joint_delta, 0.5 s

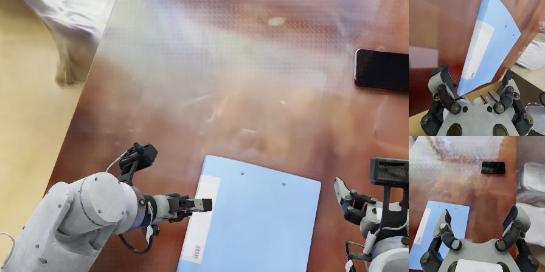R joints -89 -79 92 -127 -77 -3 63, 459 -234 201, 82 14 -56, 17 -99 0, 121. L joints 84 -82 -74 -110 45 43 -74, 350 65 72, 24 -51 -83, 36 -74 56, 109. Camera 201 -13 1015, 31 8 -95, 26 -97 0

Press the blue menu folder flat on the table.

L499553474402500558421501
